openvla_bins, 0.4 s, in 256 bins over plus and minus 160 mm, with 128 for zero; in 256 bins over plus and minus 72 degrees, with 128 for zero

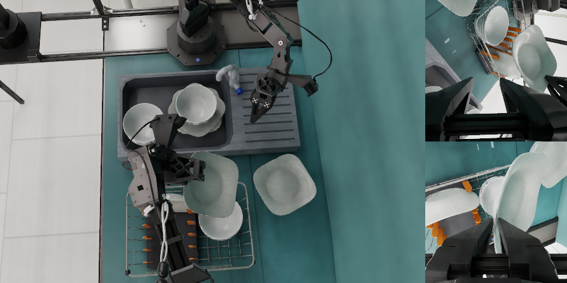R -65 91 991, 36 30 88, 93 -3 -37, 3. L 114 -64 1067, -29 86 43, -24 37 -90, 33. Camera 1275, 0 -29 -96

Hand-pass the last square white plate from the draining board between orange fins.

108 148 114 145 113 193 0 139 149 152 137 118 88 141
